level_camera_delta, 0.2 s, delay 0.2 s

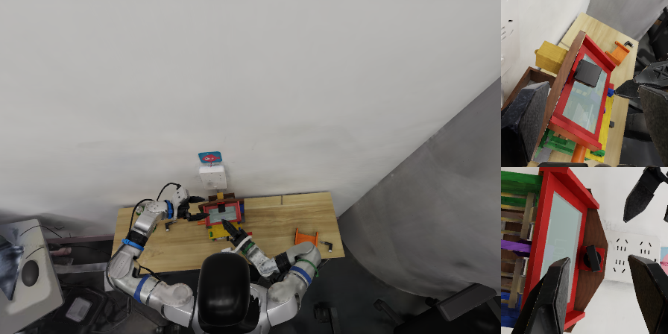R -71 969 235, -68 8 73, -15 -99 -3, 40. L -147 918 276, 87 45 22, 37 -28 -89, 63. Camera 1205, 2 90 43, 100 -2 0

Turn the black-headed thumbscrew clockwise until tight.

R502500518502520500501 L500500500500500500501
